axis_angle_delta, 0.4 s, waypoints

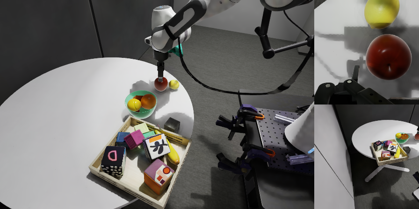R 621 -286 91, 0 0 -100, -17 99 0, 89. Camera 484 518 686, 14 -70 -70, -98 -19 0

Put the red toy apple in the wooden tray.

position: -0.2 0.1 -6.5; rotation: -0.91 0.39 0.11 0.1
